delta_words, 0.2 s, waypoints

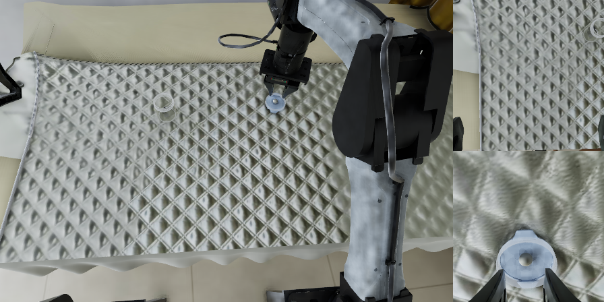R 137 514 413, 0 100 1, 97 0 -25, 28. L -297 263 202, -1 89 45, 100 -1 5, 98. Camera 556, 3 90 44, 100 -3 0

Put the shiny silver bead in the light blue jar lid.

R right 4 up 46 near 22 tipnear 1 open 12 L right 0 open 1
